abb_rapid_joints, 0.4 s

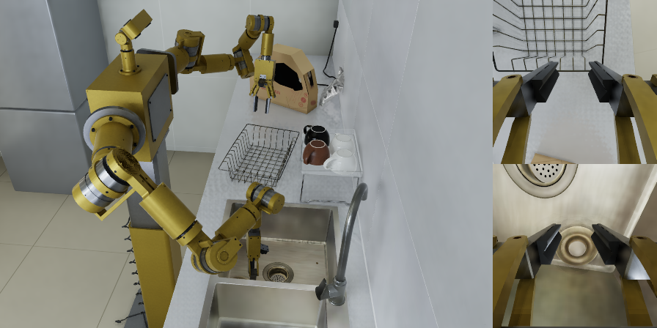R joints -49 65 45 -87 45 104 44, 373 -251 -115, -1 -1 -100, 18 -98 1, 43. L joints 15 33 -54 -104 -101 123 37, 344 472 167, -6 -21 -98, -98 21 1, 43. Camera 465 -1313 1093, -9 82 -56, 99 10 0
T_ROB_R: MoveAbsJ [-48.7,64.5,44.6,-87.0,45.0,103.5,44.1], vmax, fine, tool0;
T_ROB_R: g_MoveTo 43.3;
T_ROB_L: MoveAbsJ [15.5,32.7,-53.5,-104.3,-101.4,122.5,36.9], vmax, fine, tool0;
T_ROB_L: g_MoveTo 43.3;

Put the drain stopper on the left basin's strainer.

T_ROB_R: MoveAbsJ [-49.2,64.6,44.4,-86.4,44.7,103.0,44.0], vmax, fine, tool0;
T_ROB_R: g_MoveTo 48.5;
T_ROB_L: g_MoveTo 44.5;
